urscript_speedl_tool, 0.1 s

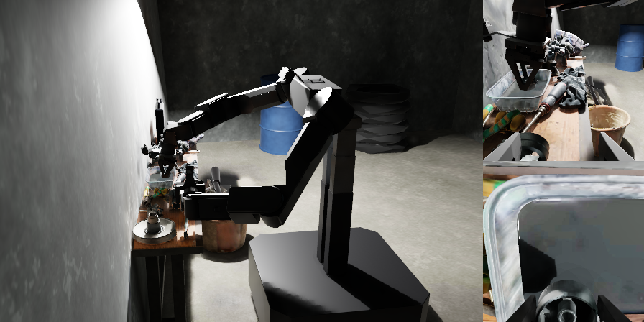R -310 737 1874, -18 98 -3, -13 1 99, 38. L -190 680 1637, -18 -6 98, 98 0 18, 51. Base. Camera 796, 0 34 94, 100 0 0

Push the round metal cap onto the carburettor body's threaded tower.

speedl(in_tool([-0.024, 0.005, -0.044, -0.06, -0.13, 0.05]), a=5) # right
rq_move(199) # right
speedl(in_tool([-0.011, -0.012, 0.008, 0.04, -0.05, 0.01]), a=5) # left
rq_move(124) # left
set_base([0.000, 0.000, 0.00])
